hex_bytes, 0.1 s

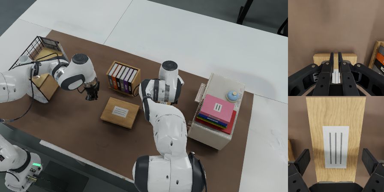R 112 1065 570, -1 100 1, 96 1 -29, 87. L -284 1060 606, 0 100 0, 32 0 95, 11. Camera 1189, 0 87 50, 100 0 0

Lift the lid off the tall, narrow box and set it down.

8027FF81F800800800000800800800800800800DDD
